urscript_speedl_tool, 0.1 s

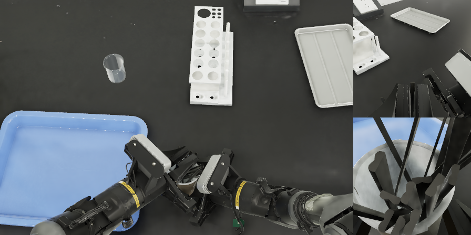R -14 818 307, -82 41 40, 45 2 89, 55. L -10 721 315, 68 35 64, 69 1 -73, 3. Camera 862, -3 87 48, 100 4 0

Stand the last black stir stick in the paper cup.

speedl(in_tool([0.000, 0.000, 0.000, 0.00, 0.00, 0.00]), a=5) # right
rq_move(114) # right
speedl(in_tool([-0.020, 0.004, 0.003, 0.00, -0.02, 0.03]), a=5) # left
rq_move(253) # left
